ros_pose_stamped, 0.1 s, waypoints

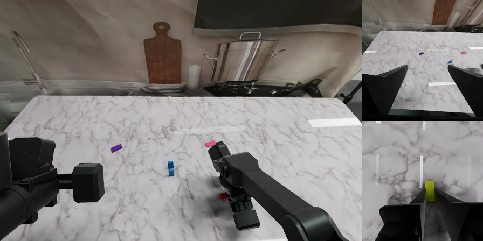R 376 -198 14, 5 -36 -93, -99 -12 -1, 16. L 352 222 273, 75 1 -66, 2 -100 1, 85. Camera 165 -6 621, 68 -1 -73, -1 -100 0
right_pose: {position: {x: 0.3760, y: -0.1979, z: 0.0141}, orientation: {x: 0.735, y: -0.653, z: 0.138, w: 0.119}}
right_gripper: {position: 0.0160}
left_pose: {position: {x: 0.3516, y: 0.2219, z: 0.2730}, orientation: {x: -0.911, y: -0.008, z: -0.413, w: 0.001}}
left_gripper: {position: 0.0849}

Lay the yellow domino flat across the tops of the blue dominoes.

right_pose: {position: {x: 0.3773, y: -0.1952, z: 0.0397}, orientation: {x: 0.735, y: -0.653, z: 0.136, w: 0.121}}
right_gripper: {position: 0.0137}
left_pose: {position: {x: 0.3516, y: 0.2216, z: 0.2727}, orientation: {x: -0.911, y: -0.007, z: -0.413, w: 0.001}}
